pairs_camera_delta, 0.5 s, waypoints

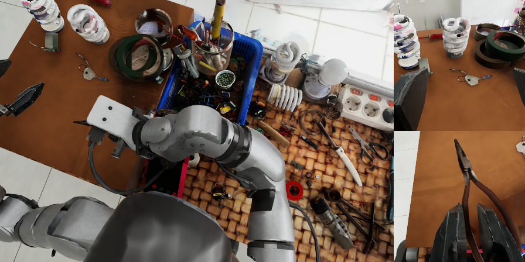R -161 -1 503, -72 -6 69, 34 -90 28, 13. L -331 -106 490, 54 -72 44, 83 54 -14, 80. Camera 689, 0 -22 -98

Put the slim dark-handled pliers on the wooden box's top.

R: position x=-61 y=+24 z=+71 rotation rx=-0.3 ry=+11.8 rz=-1.1 grip=-13 | L: position x=+0 y=+0 z=+0
